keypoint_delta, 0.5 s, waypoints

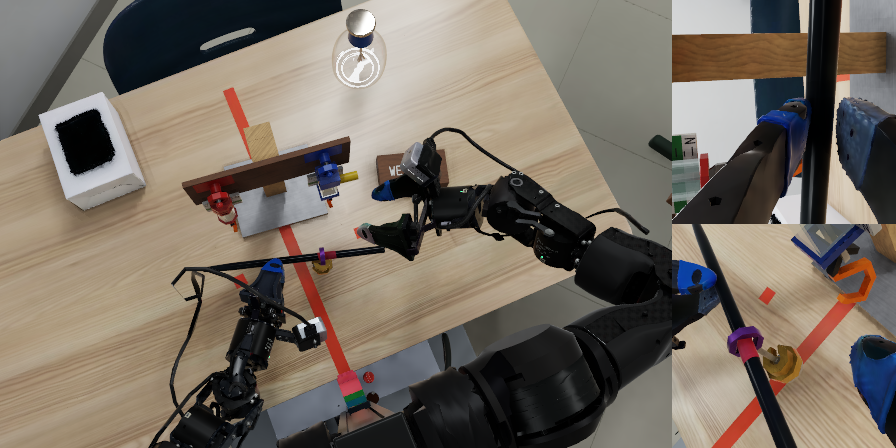R 50 908 236, -90 43 6, 29 50 82, 70. L -85 980 172, 23 27 94, 2 96 -28, 11. Camera 1105, 0 97 23, 100 0 0

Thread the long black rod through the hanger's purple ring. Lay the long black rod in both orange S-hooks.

R519537520487450546497491506 L507502530468466516467487505
